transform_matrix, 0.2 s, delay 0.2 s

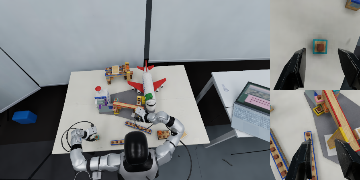R 288 -19 196, 43 62 -66, 83 -55 2, 36. L 206 310 74, 10 -43 -90, -96 -28 3, 51. Camera -83 6 1153, 52 -3 -85, -9 -100 -2
right matrix: 0.351 0.832 0.431 0.288 0.558 -0.555 0.617 -0.019 0.752 0.024 -0.659 0.196; gripper: 0.036
left matrix: 0.260 -0.961 0.097 0.206 -0.861 -0.276 -0.427 0.310 0.437 0.028 -0.899 0.074; gripper: 0.051

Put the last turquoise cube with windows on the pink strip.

right matrix: 0.351 0.832 0.430 0.288 0.558 -0.555 0.617 -0.019 0.752 0.023 -0.659 0.196
left matrix: 0.224 -0.967 0.124 0.204 -0.843 -0.256 -0.473 0.315 0.489 0.001 -0.872 0.068
